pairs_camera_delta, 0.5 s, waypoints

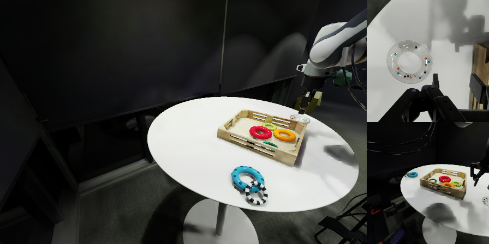R 568 -56 704, 6 86 50, -70 39 -60, 47. Camera 403, -4 -88 -48

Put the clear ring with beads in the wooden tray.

position x=+18 y=-2 z=+27 rotation rx=-1.3 ry=+0.4 rz=+1.5 grip=-1
